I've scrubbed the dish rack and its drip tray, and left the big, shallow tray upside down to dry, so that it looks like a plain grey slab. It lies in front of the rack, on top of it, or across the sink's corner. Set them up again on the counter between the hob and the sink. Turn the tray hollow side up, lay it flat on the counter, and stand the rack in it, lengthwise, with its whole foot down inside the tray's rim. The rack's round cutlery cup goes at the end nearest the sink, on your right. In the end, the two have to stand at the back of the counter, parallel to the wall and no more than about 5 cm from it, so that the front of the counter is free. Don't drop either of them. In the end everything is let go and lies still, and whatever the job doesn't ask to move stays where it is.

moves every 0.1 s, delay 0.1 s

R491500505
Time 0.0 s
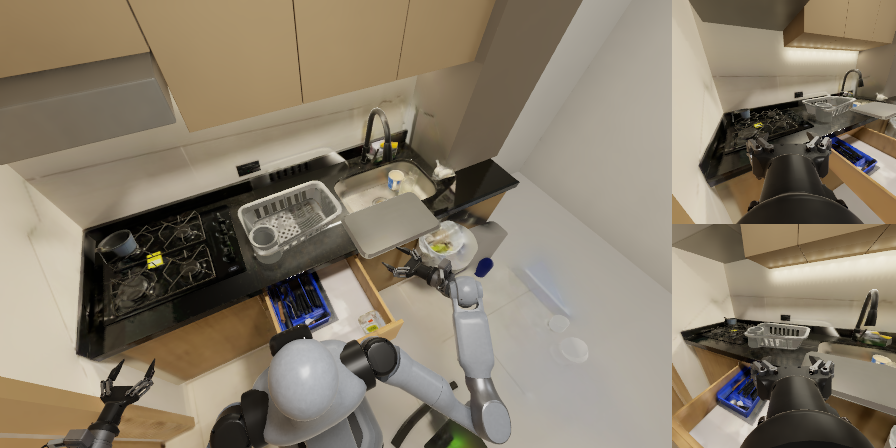C553 R550741397430529565568499574090e606749265 L352739305498526597600503501090e415758180

R481501509499501499500
R470502512498500499491e510478510
R466502513498500499491e512471513
R478504507498500498493
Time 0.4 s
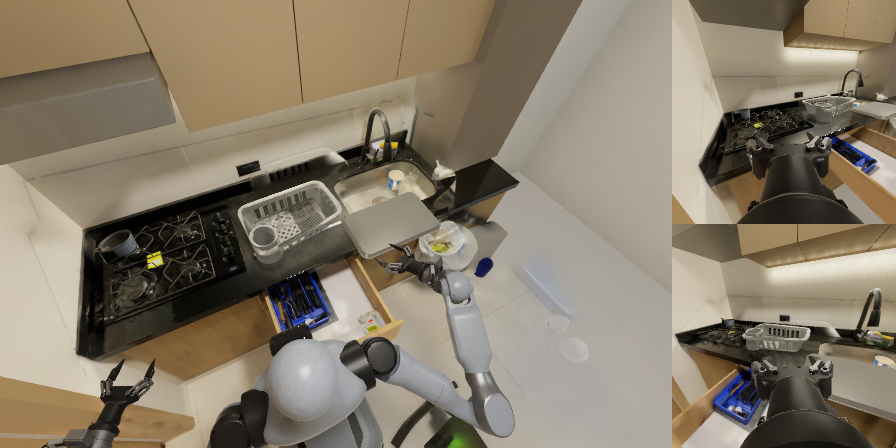C553 R541741403431530566569500572083e608745269 L352739305498526597600503501090e415758180

R478502507499500499492
R473501514499501499494e510477518
R465502513498500499500e512470523
R467505513498500498493
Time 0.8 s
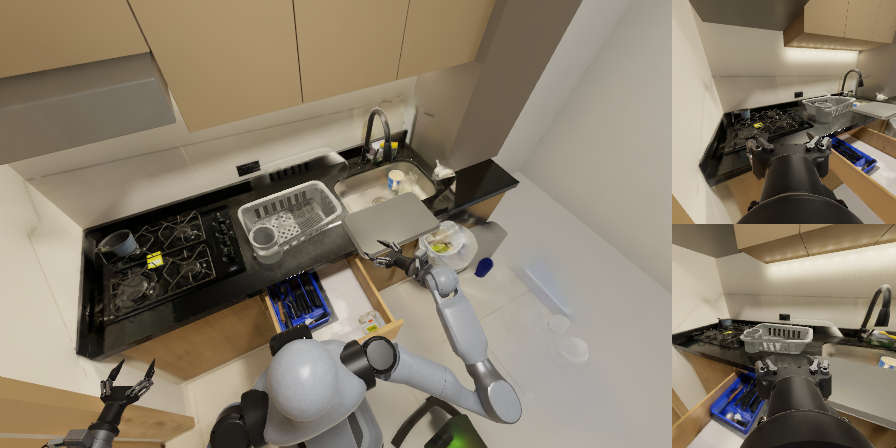C553 R531742408433532567570501571076e612738277 L352739305498526597600503501090e415758180

R466503513498500498493
R465502513498500498495e509480535
R478501507e505478520
R479503508499500499494
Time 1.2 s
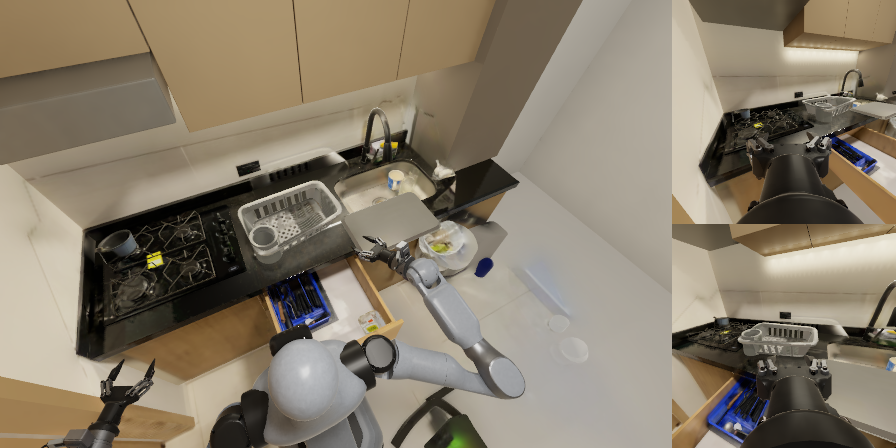C553 R519743413433535566571500571069e616731290 L352739305498526597600503501090e415758180

R473502514498502499494
R464502513
R478500507e501490526
R479501508499500499494e500491528
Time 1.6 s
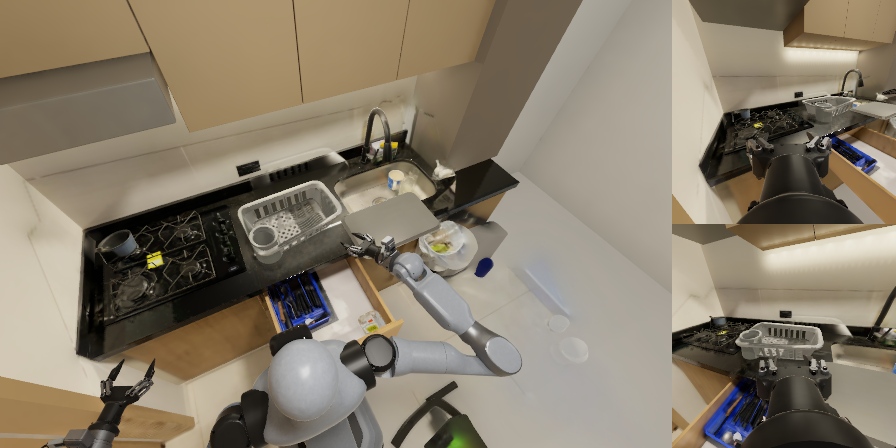C553 R509743418435536566572501570064e617728303 L352739305498526597600503501090e415758180

R473502513498501498494
R465501514498500498495
R480500510
R480500510499500500494
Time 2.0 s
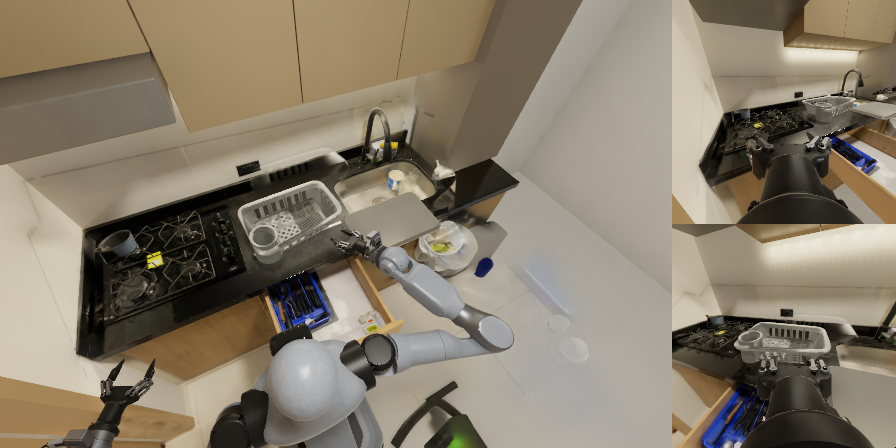C553 R498744423436540566572501569058e615727319 L352739305498526597600503501090e415758180

R474501515499502499494
R466501515
R479500509499500499500
R480501509498501499494
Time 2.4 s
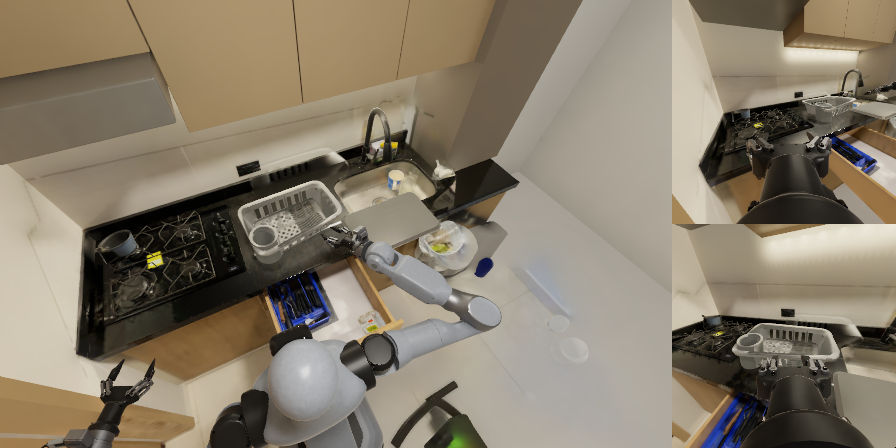C553 R489744428438541567574501568052e612727332 L352739305498526597600503501090e415758180

R473501512497502499494
R465501511497502498500
R481499508
R479500506498501499500
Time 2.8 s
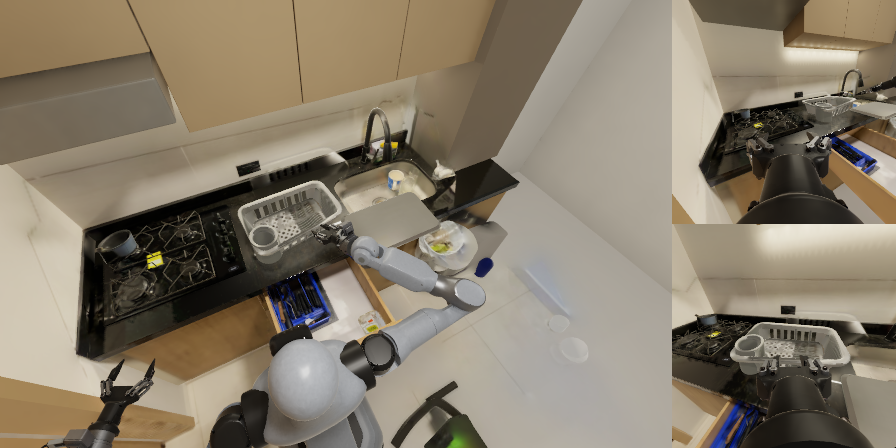C553 R477745432441545567575502566046e603728349 L352739305498526597600503501090e415758180

R472502508496503497500
R463502507495503497500
R464501506495504497500e462483541
R465503505494505496500e459477538
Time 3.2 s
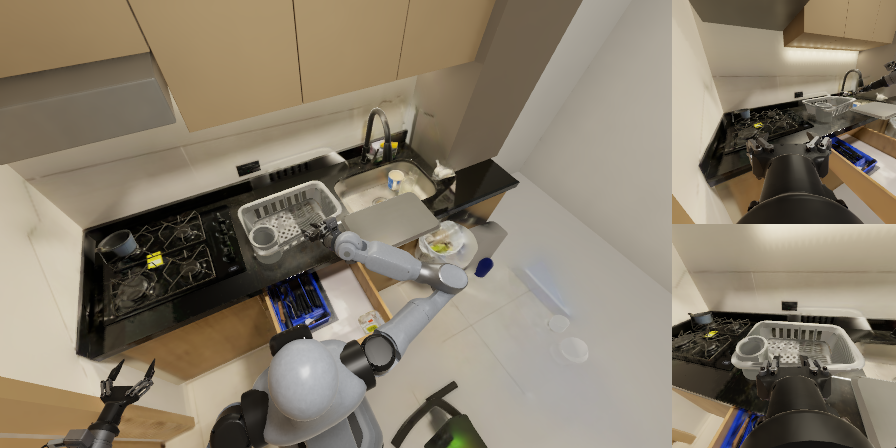C553 R465747435446553566579504561046e592726364 L352739305498526597600503501090e415758180

R466504505493505494500
R480502504496503497500
R479501503496504497500
R473506502493506495500
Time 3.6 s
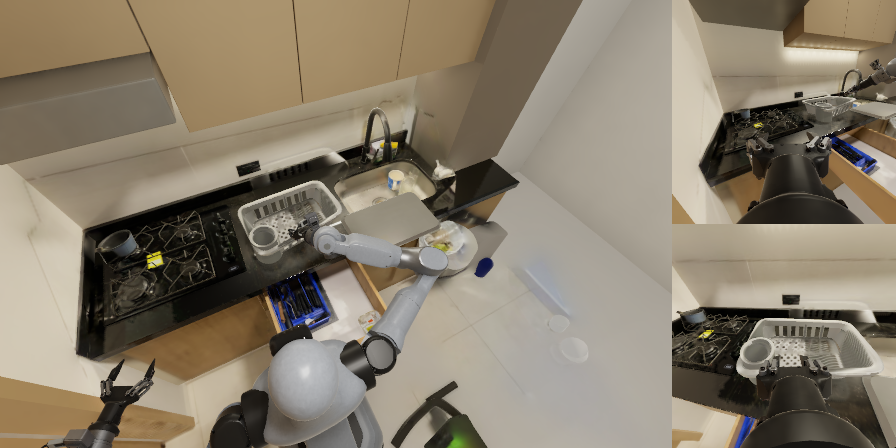C553 R455749436454561565583503555046e577718375 L352739305498526597600503501090e415758180

R462505499492505494500e448472523
R479502502496504497500e469476511
R480501504496505496500
R474506503493506495500
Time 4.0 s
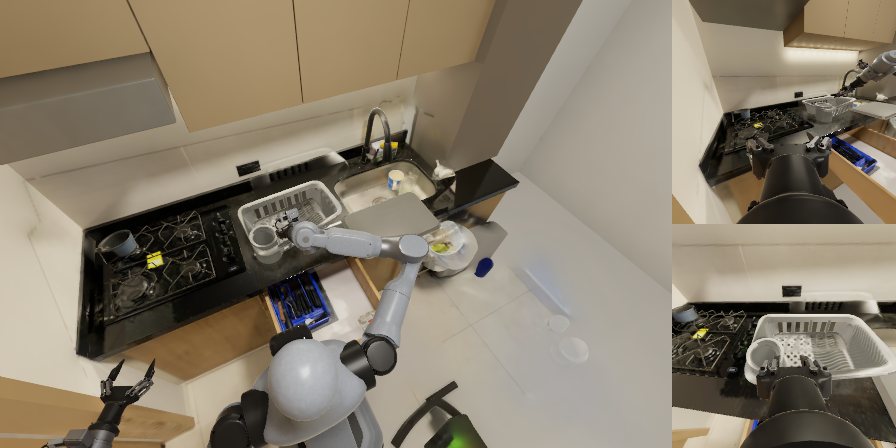C553 R443751436463570561587503549046e560711382 L352739305498526597600503501090e415758180

R465504501493506495500
R483502503496504497500e471484504
R484501503496503497500e475484501
R485502504496505497500
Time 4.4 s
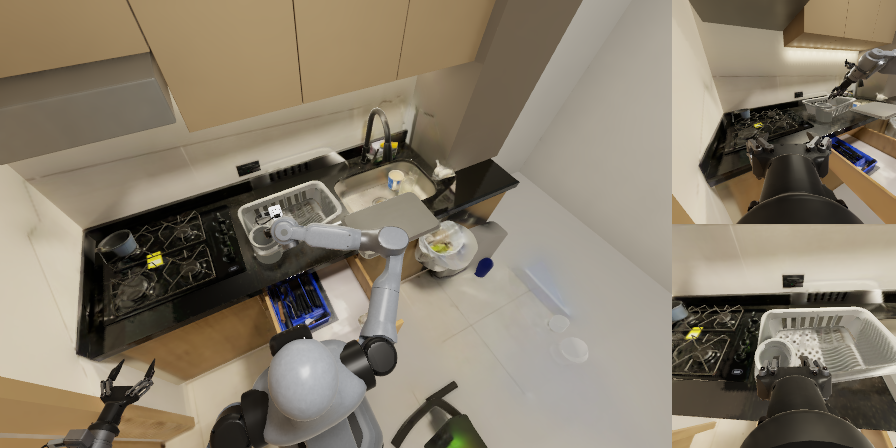C553 R433752435470577557590502544046e545706386 L352739305498526597600503501090e415758180

R481502501496504497500
R486503502497503497500
R493501503
R495501502498502499500
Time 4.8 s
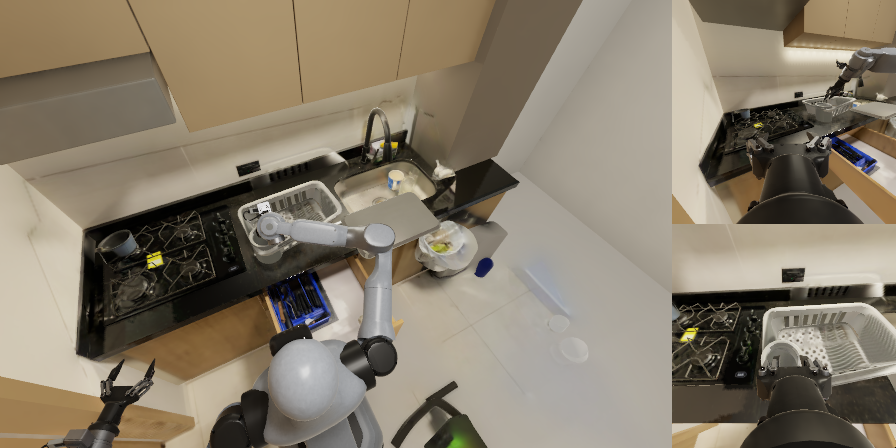C553 R426753435475580555591501541046e536703386 L352739305498526597600503501090e415758180

R494502501498502499500
R492501501499501499500e488493498
R495501501499501499500e490493498
R496500502499502499500
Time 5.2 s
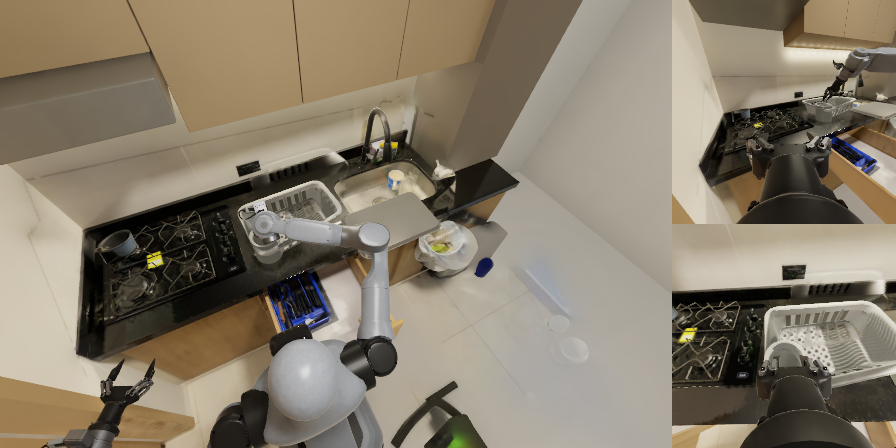C553 R424753435477581553592500540046e532701386 L352739305498526597600503501090e415758180

R495501501
R495501501498501499500
R496502501
R498501502
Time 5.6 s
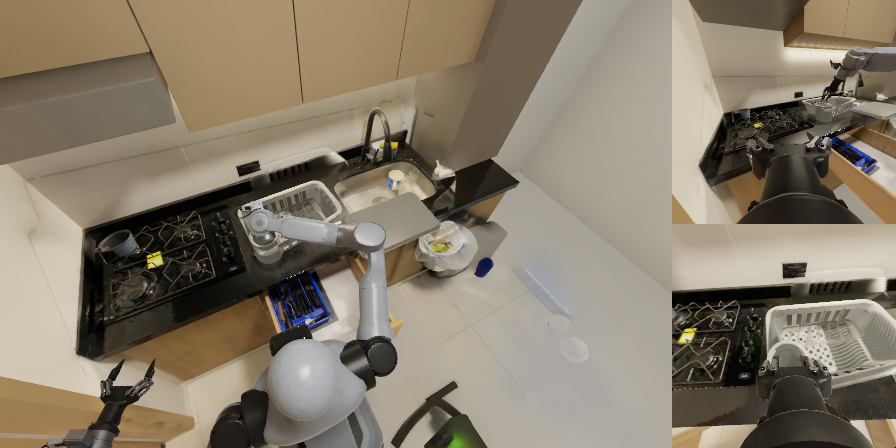C553 R422754436478583552592500538046e529701386 L352739305498526597600503501090e415758180

hold
hold
hold
R500513503
R499524506500501499500
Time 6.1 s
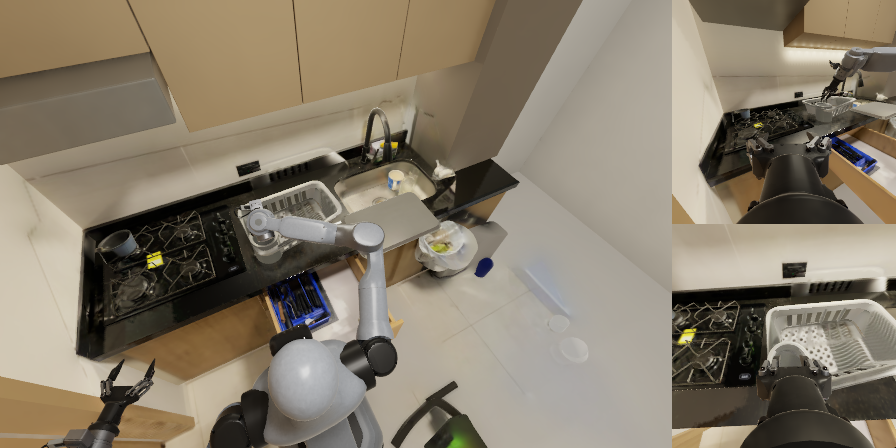C553 R421755436478582552592500538046e528701386 L352739305498526597600503501090e415758180

R500520504
R498516503500500499505
R497515506500500500505
R498519505
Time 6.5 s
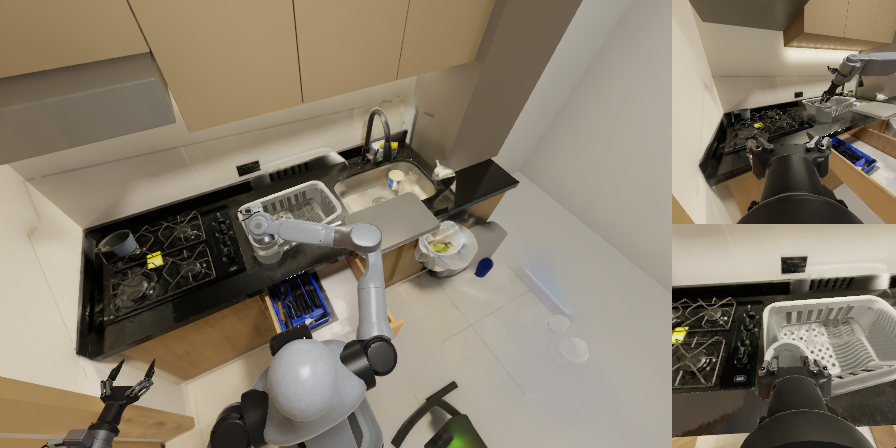C553 R421763438480583552593499538050e527704387 L352739305498526597600503501090e415758180

R499515505
R500512502
R502514501
R503516502e499512503
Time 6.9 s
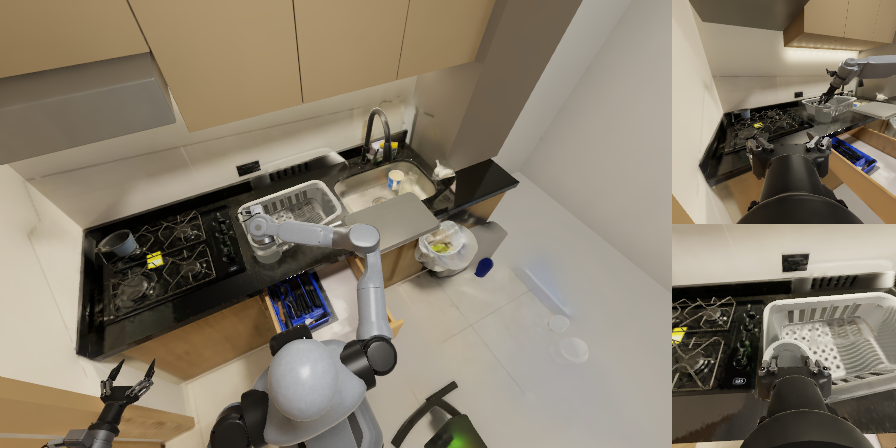C553 R419764440478582553592501538052e526706387 L352739305498526597600503501090e415758180

R504517503e499513503
R504519501
R504520500
R504522500498500498500
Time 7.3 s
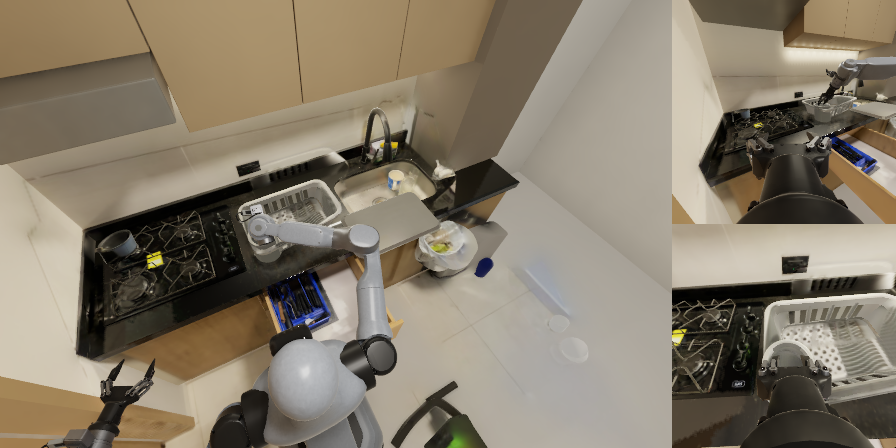C553 R419764441478581554593501538052e526708388 L352739305498526597600503501090e415758180

R504524499498500498500
R505524498497501498500
R506524496496500497538
R506523496496500497538
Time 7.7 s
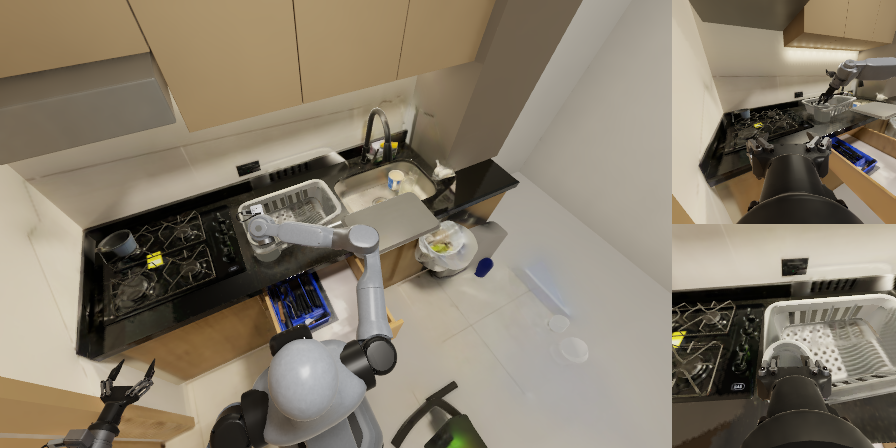C553 R418765442477580555593501537056e526708388 L352739305498526597600503501090e415758180

R507523496497500497528
R507521497498501497511
R500500500500500500507
R500500500500500500505
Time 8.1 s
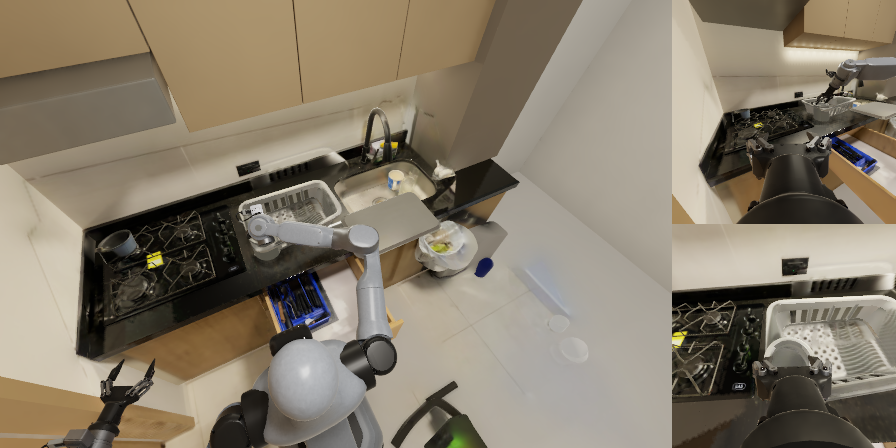C553 R418764442477580555593501537085e526708388 L352739305498526597600503501090e415758180

R501503499499500500505
R501503499
R501503499
R503503496500498499500
R505502493500496499500
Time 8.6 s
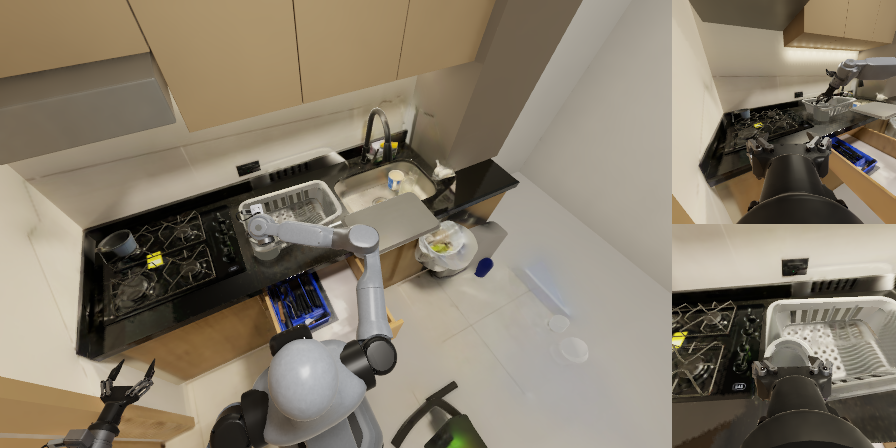C553 R418764442476581554592501538086e528708388 L352739305498526597600503501090e415758180

R510502486499492500500
R514500482499489500500
R518499478500486500500
R518500474500483500500
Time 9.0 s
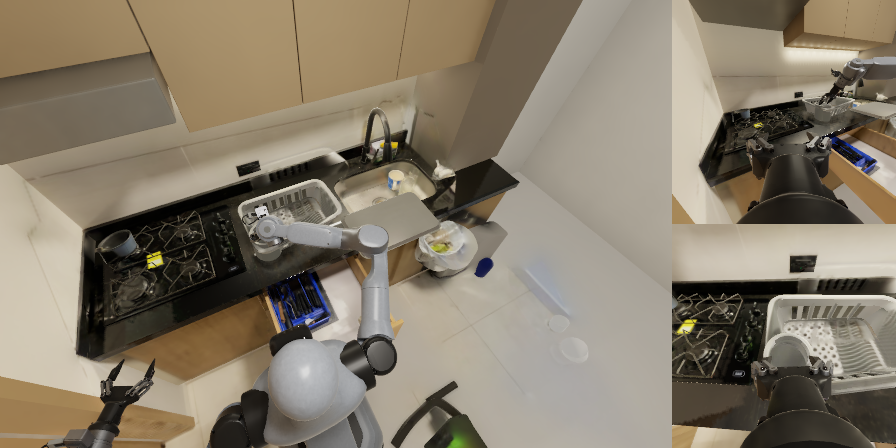C553 R423764435469581550586501551089e537709387 L352739305498526597600503501090e415758180

R520500474500483500500
R520501475500483500500
R520501477500483500500e538480486
R519501480499485500500e532455477
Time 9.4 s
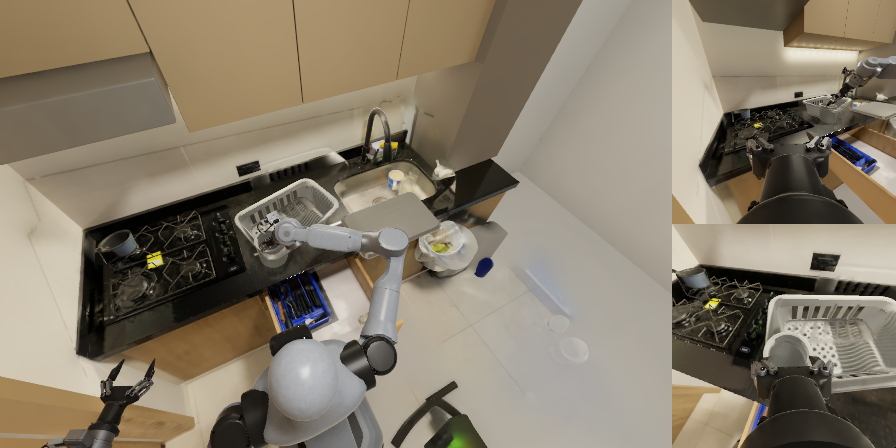C553 R430764427458581542572502569089e551708385 L352739305498526597600503501090e415758180

R517502488500490499500
R516502494501493498500
R514502493500492499500e511468482
R513502493500493499500e510472483
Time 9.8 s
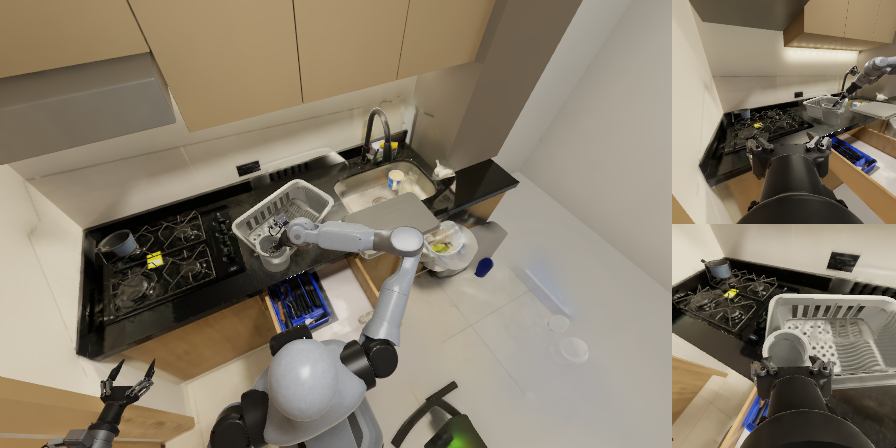C553 R436764421451581534559502581089e560694377 L352739305498526597600503501090e415758180

R512502496500495499500
R508501496500496500500
R507501496500496500500
R506502495500496500500e501484490
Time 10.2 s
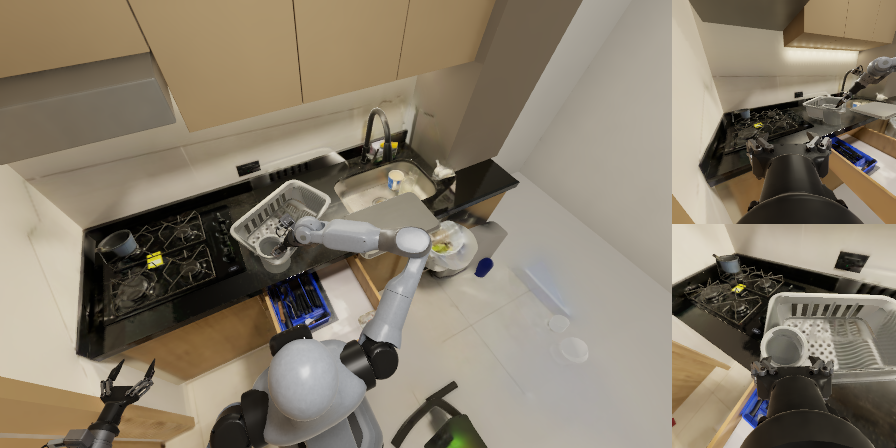C553 R439764420449580531554501584089e563688373 L352739305498526597600503501090e415758180

R506502495500497499500e500483489
R506502496500497499500
R506502495499496499500
R505502496e500491494
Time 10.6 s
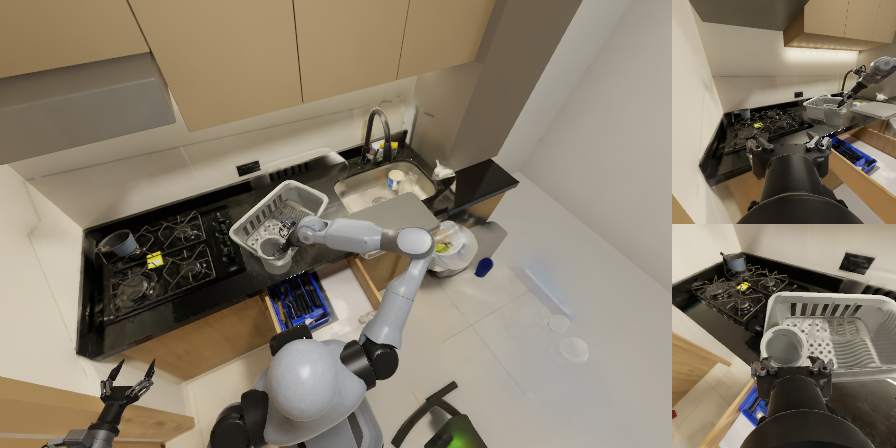C553 R441764419448581528550501587089e563684370 L352739305498526597600503501090e415758180

R502502498e497489494
hold
hold
hold
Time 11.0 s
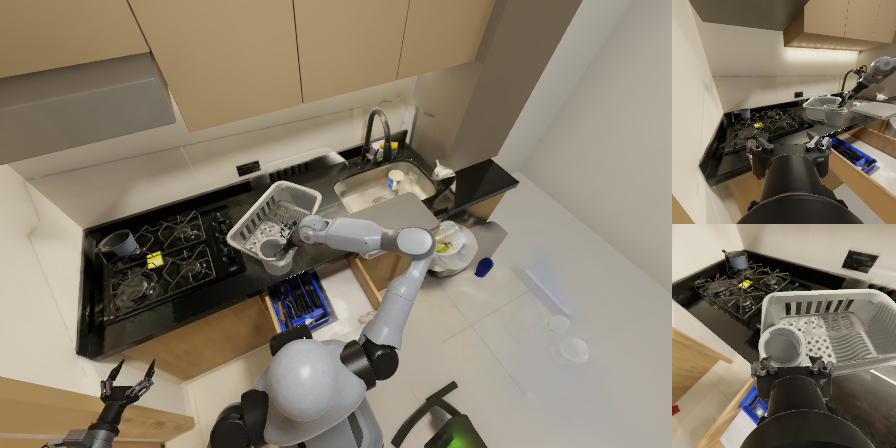C553 R441764418448581528549501587089e563682369 L352739305498526597600503501090e415758180

hold
R502493498503498498494
R504485497505496496494
R504479498508494493492e487464478
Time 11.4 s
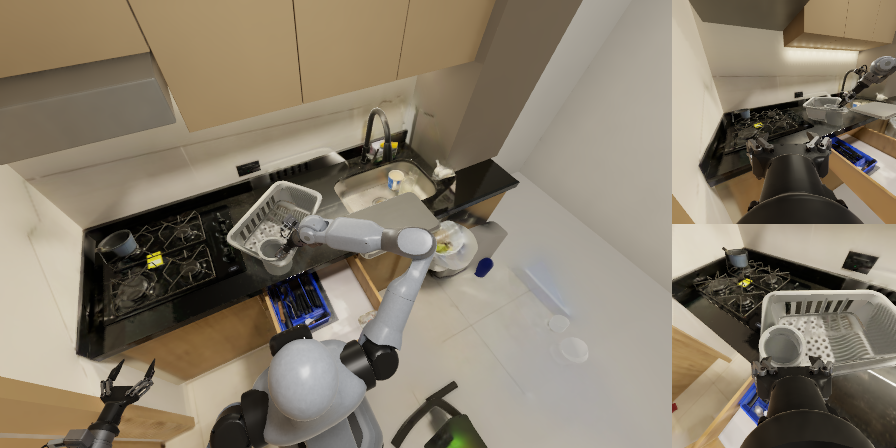C553 R442762417450582529547498588085e562678366 L352739305498526597600503501090e415758180

R505478501511493491495e480456471
R505482504513492490492
R504487504513491489494
R502491501512490489492e477472478
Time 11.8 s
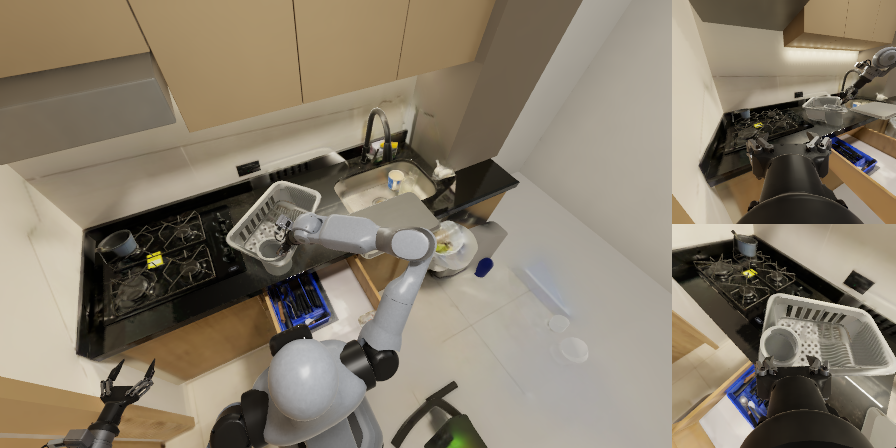C553 R444756418458583536534477591076e555666358 L352739305498526597600503501090e415758180

R502490502513491489495e477473476
R503490504513491489492
R501491502512490489494
R501491502512491489492e476479475
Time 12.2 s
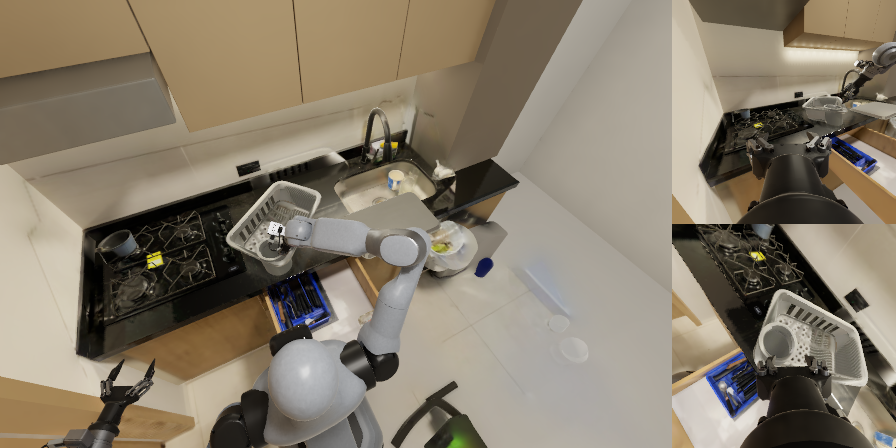C553 R445752419466582546515456589067e546657350 L352739305498526597600503501090e415758180

R501491501512491489495e472476468
R503490503513491488492
R503491503513491489495
R501491501512490489492e478485471
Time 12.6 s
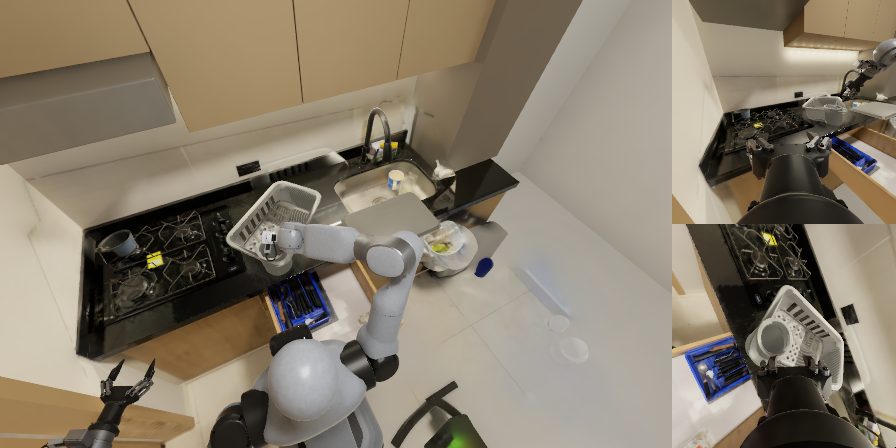C553 R446749420473578557495440580059e537650340 L352739305498526597600503501090e415758180

R501491500512490489495e476485468
R503491503513491488492
R503493502513491489494
R506500503512490489500
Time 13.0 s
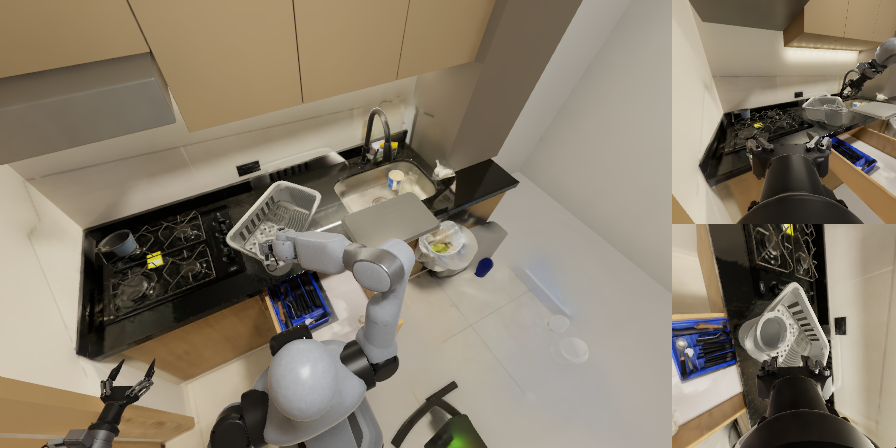C553 R447745421477571567474430566050e530646332 L352739305498526597600503501090e415758180

R510507504512490489500
R517518507512491489500
R520525508511491489500
R515522504506495493500
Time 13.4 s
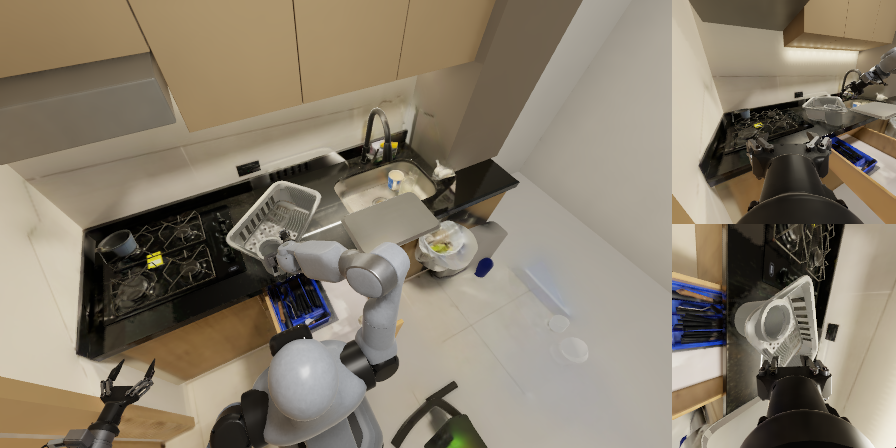C553 R453750425478561576455425548049e527645330 L352739305498526597600503501090e415758180

R512519503504496495500e500505513
R510516505505495495500e501505515
R513519504504496495500
R509514503504497496500
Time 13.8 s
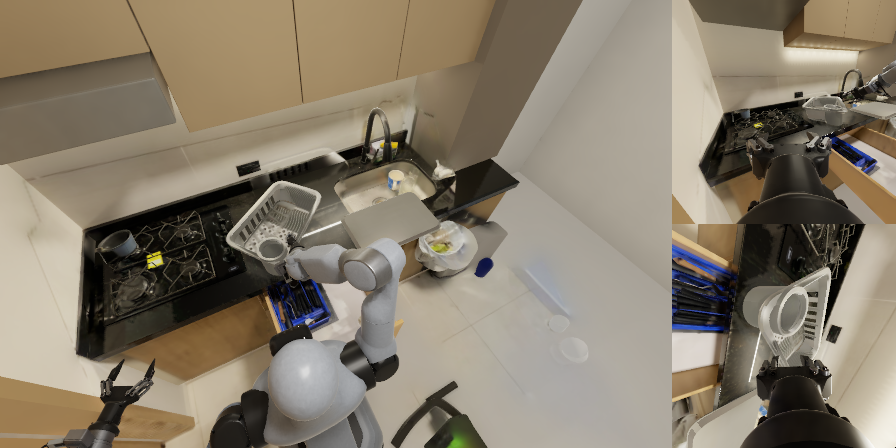C553 R457757427478558579447425540049e525647334 L352739305498526597600503501090e415758180

R506509502502498497500
R504508501502498498500
R504506501502498498500
R504508500501498498500
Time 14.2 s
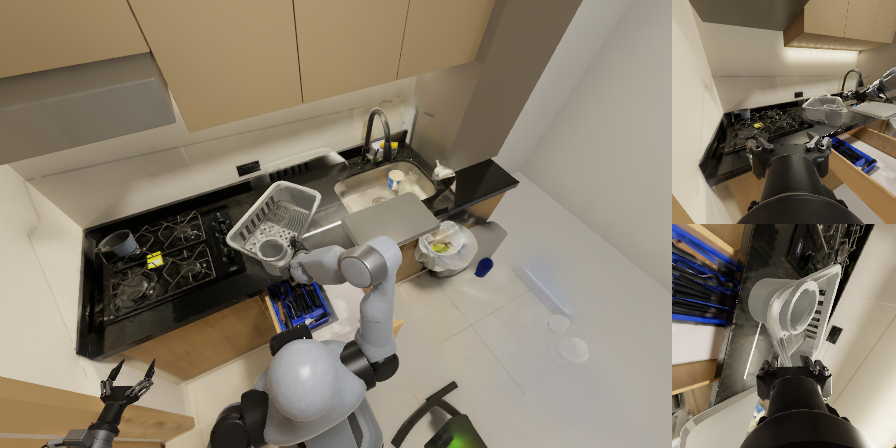C553 R460760428478556580443426536049e524648336 L352739305498526597600503501090e415758180

R502505501501499499500e502503507
R502505501501499499500
R501504501502498499500
R502504501
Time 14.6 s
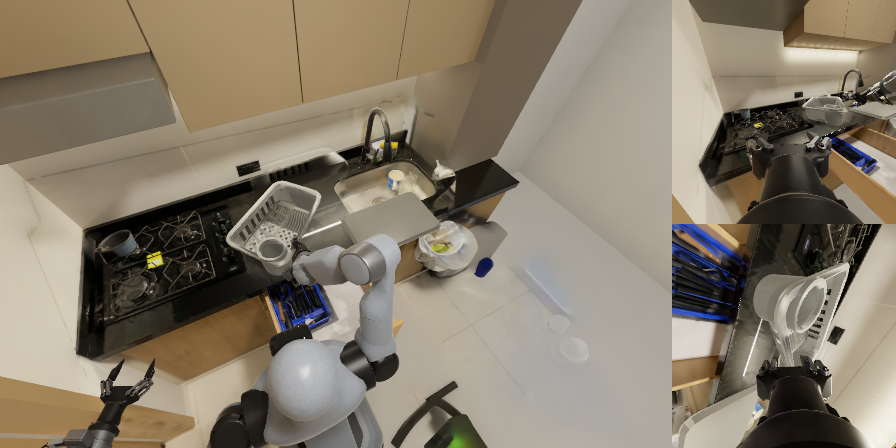C553 R461762429478554581441427533049e523648338 L352739305498526597600503501090e415758180

R502504500501499499500
hold
hold
hold
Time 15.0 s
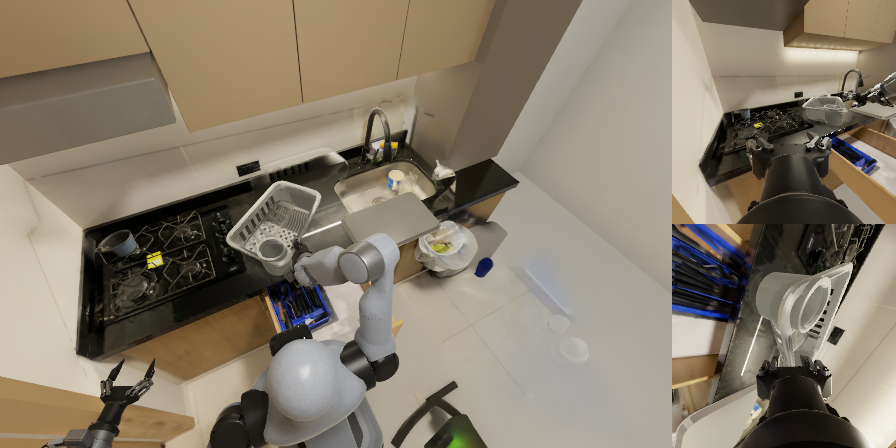C553 R462763429478554581440427532049e523649339 L352739305498526597600503501090e415758180

hold
R495505506500499500493
R492510513499499499493
R490514521499499499490
R490515526500500500494
R492517526500500501491e494518529
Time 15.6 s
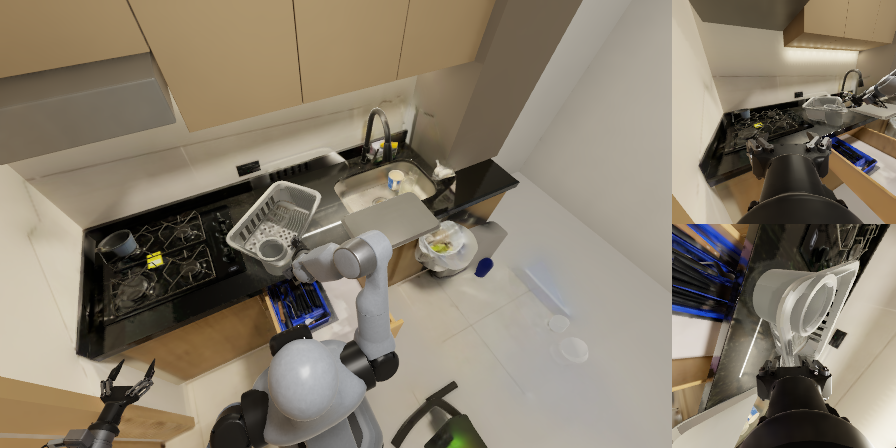C553 R459768436477555580439428532038e519653346 L352739305498526597600503501090e415758180

R492516526500500501494e497518528
R494513522
R494510519
R497505511501500500468
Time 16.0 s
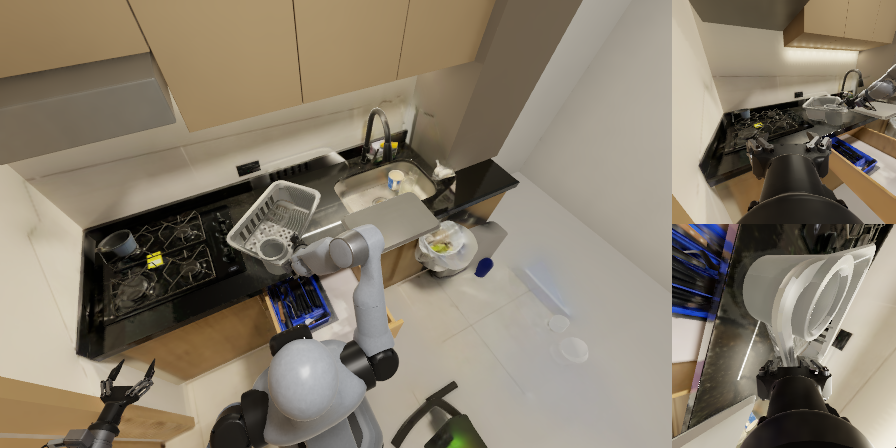C553 R456774444477555580439427532032e517658354 L352739305498526597600503501090e415758180

R499502504500500500468
R499498502500500500476e505502504
R499497502501500500476e506502503
R498498501501500501476
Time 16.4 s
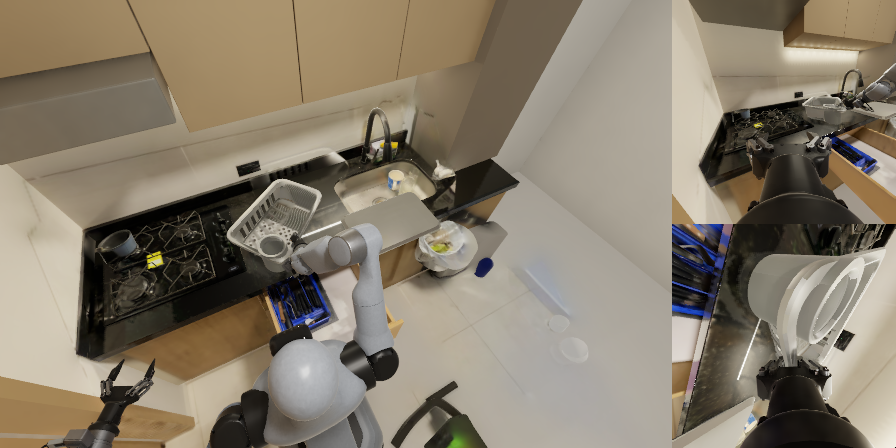C553 R457775445478555580438428532024e516660355 L352739305498526597600503501090e415758180

R497498501
R500491501500499500490
R504485502500497500490
R515481506501493501490
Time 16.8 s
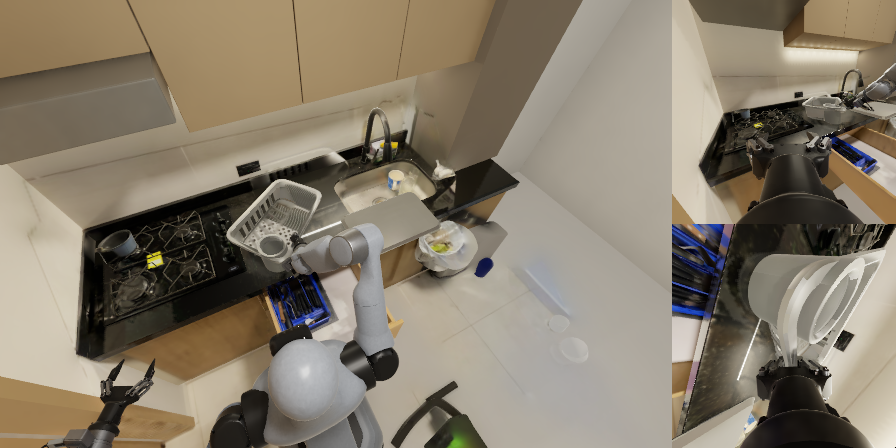C553 R456773445475556579438428531024e520658354 L352739305498526597600503501090e415758180

R526480509501490500490
R529485510501490500490e546495496
R524490509501491500490e543501501
R519496507500493501490
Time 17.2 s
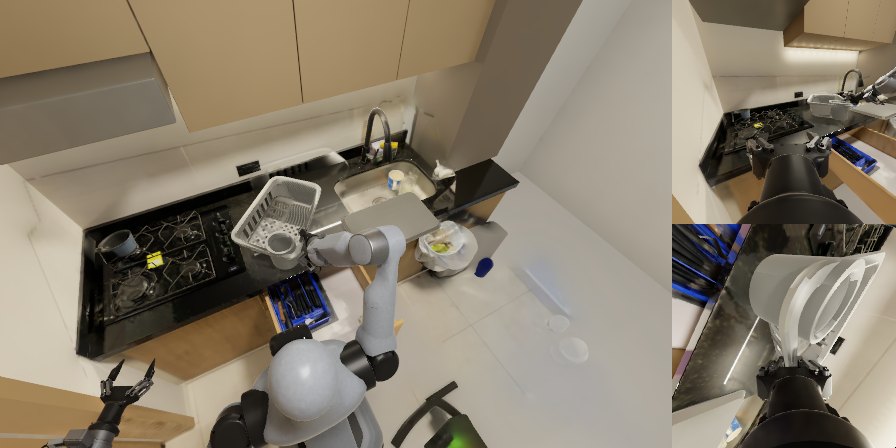C553 R465768448463555575434428520024e532656351 L352739305498526597600503501090e415758180

R514496505501494501490
R511495505501495501490
R509496505501496500490
R507495506501497500490
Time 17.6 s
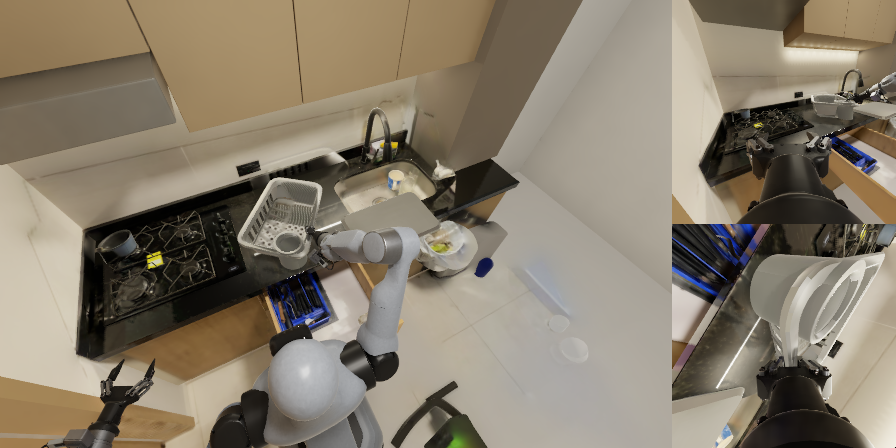C553 R469768448457556571432428515024e540656351 L352739305498526597600503501090e415758180

R506495506501497501490e514503501
R505495505501497501490e515504502
R506496505501498501490
R506496505501497501490
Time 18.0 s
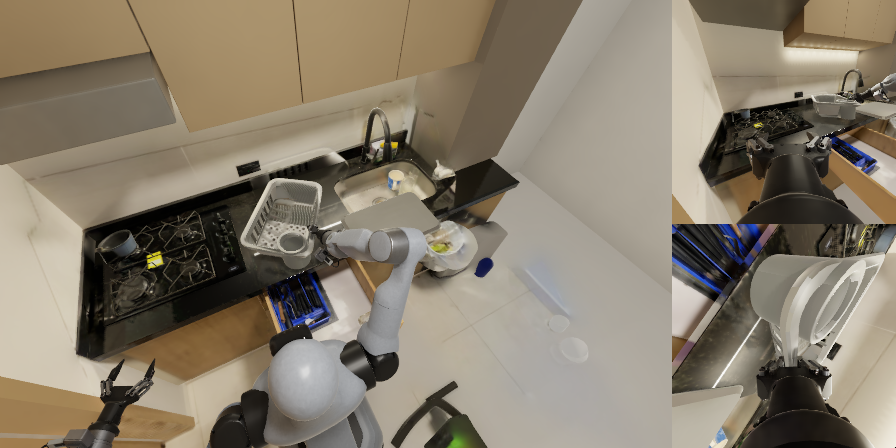C553 R471768449453556569432428512024e543657351 L352739305498526597600503501090e415758180

R504496505
R503496504
R500496503
R499496502
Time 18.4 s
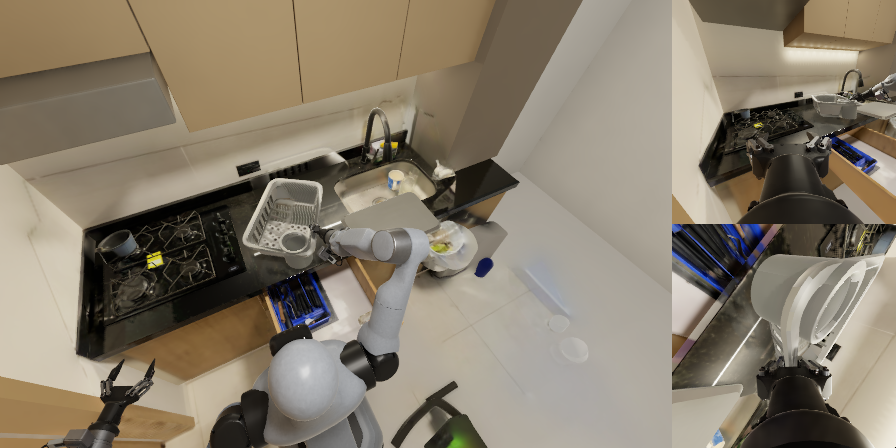C553 R473767450452556568432428511024e545657351 L352739305498526597600503501090e415758180

R499497502
R499497502
R499497502
R499498501
R499498501
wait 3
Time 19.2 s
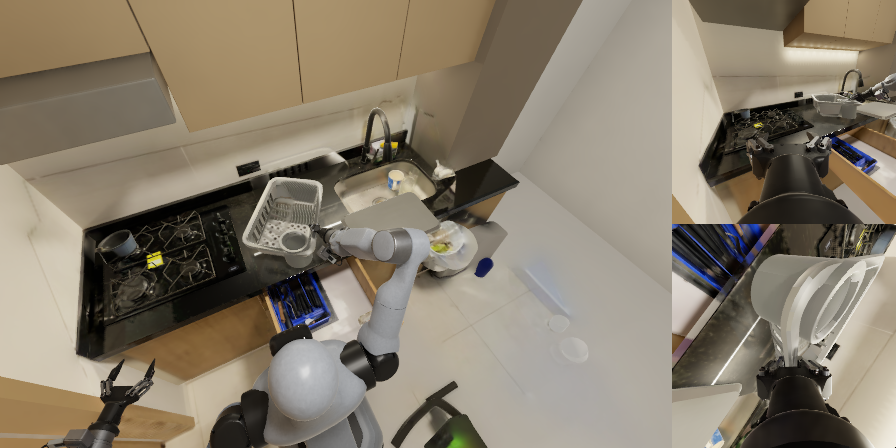C553 R473767450452555568432427510024e546657351 L352739305498526597600503501090e415758180

hold
R504500500501495499490
R508501500502491498490
R518503502502488498490
R520503501501484497490
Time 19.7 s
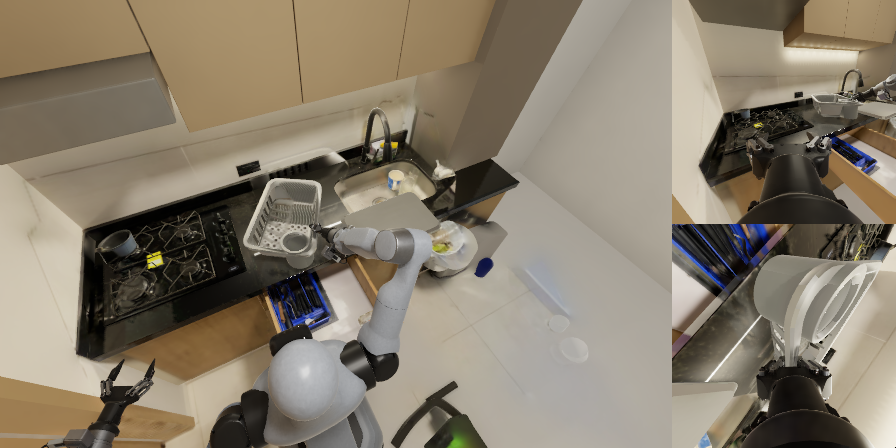C553 R474767449443554562430428499023e549658352 L352739305498526597600503501090e415758180

R522503504501483497490
R521501506502483498490e521512507
R518502508501484499490e520516512
R515502509500483500490
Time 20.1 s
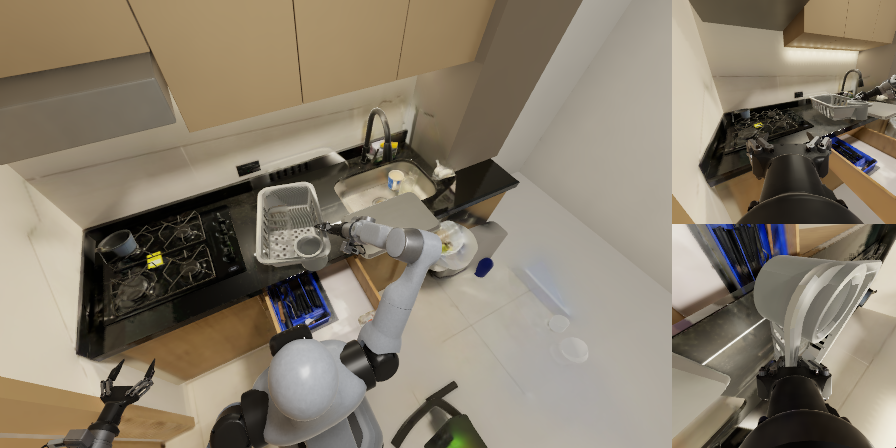C553 R480767449432555548431431480023e555662354 L352739305498526597600503501090e415758180

R511501511500483500490
R510502512500483499490
R503501510500482500490
R498499509501482500490
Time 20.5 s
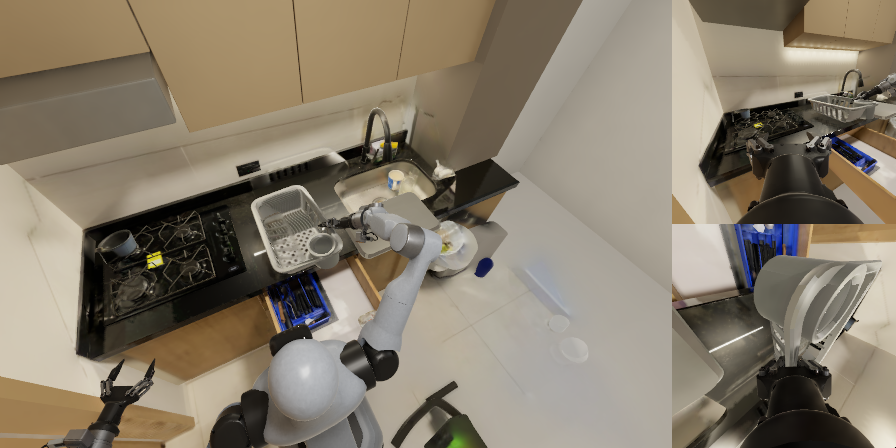C553 R483767452420555524440431460023e557671362 L352739305498526597600503501090e415758180

R495501507501482500490
R493501506500482500490
R489504504500482500490
R485505503500482500490
